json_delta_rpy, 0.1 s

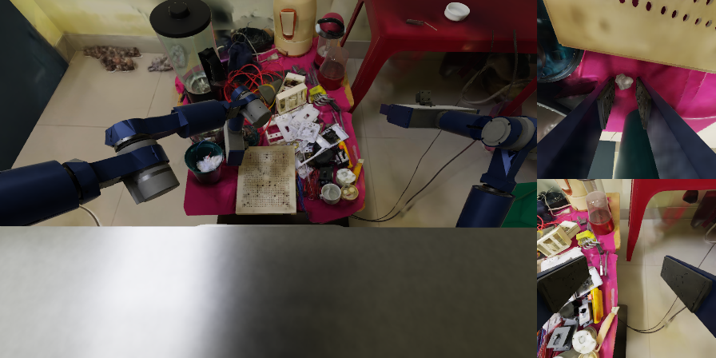R 575 -371 223, 74 4 -67, 1 -100 -5, 86. L 526 145 17, -4 25 -97, -99 -16 0, 25. Base. Head 0 66. Camera 120 0 747, 41 1 -91, 0 -100 0

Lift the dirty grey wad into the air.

{"right": {"position": {"x": 0.7, "y": -0.1, "z": 1.4}, "rotation": {"roll": -0.1, "pitch": -0.2, "yaw": 0.1}}, "left": {"position": {"x": -0.9, "y": 1.5, "z": -1.2}, "rotation": {"roll": 0.0, "pitch": 0.1, "yaw": 0.3}, "grip": 0.27}}
